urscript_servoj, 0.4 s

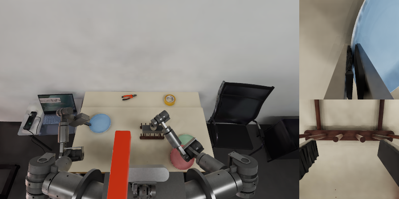R joints 139 -99 -112 -68 -1 113 38, 437 -67 132, 17 0 -99, 0 -100 0, 66. L joints 52 72 -103 -69 -29 105 -14, 552 486 50, 9 -49 -87, 15 -85 50, 3. Camera -131 -3 1478, 56 -3 -83, -1 -100 2
servoj([2.4199, -1.7348, -1.9565, -1.1817, -0.0254, 1.9733, 0.6618]) # right
rq_move(79) # right
servoj([0.9046, 1.2506, -1.8023, -1.2045, -0.5123, 1.8288, -0.2456]) # left
rq_move(246) # left

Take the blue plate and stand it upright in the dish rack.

servoj([0.6931, 1.4242, -1.6122, -1.0154, -0.4452, 2.0229, -0.4043]) # left
rq_move(255) # left
